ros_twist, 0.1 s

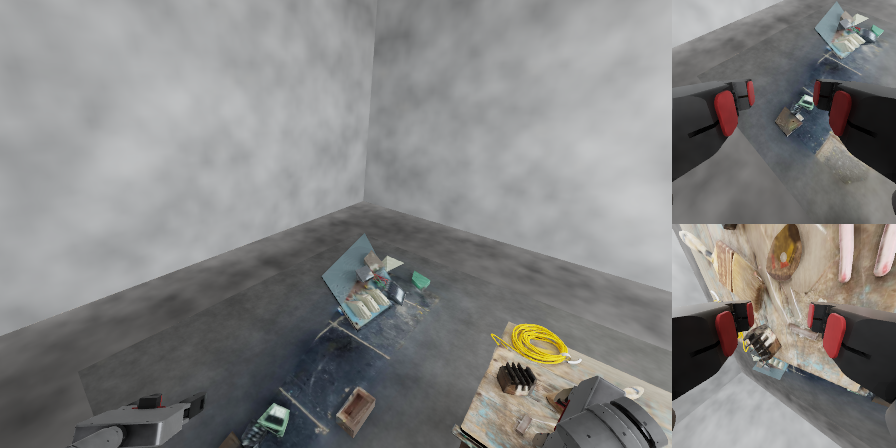R 611 -596 55, 50 -34 -80, -51 64 -58, 105. L 702 437 -8, 74 4 -67, 2 -100 -3, 106. Base. Camera 121 1 824, 92 -2 -40, 0 -100 3

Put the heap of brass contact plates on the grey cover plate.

right_twist: {linear: {x: 0.015, y: 0.038, z: 0.000}, angular: {x: -0.05, y: 0.04, z: 0.72}}
right_gripper: {position: 0.106}
left_twist: {linear: {x: 0.000, y: 0.000, z: 0.000}, angular: {x: 0.00, y: 0.00, z: 0.00}}
left_gripper: {position: 0.106}
cmd_vel: {linear: {x: 0.000, y: 0.000}, angular: {z: 0.00}}
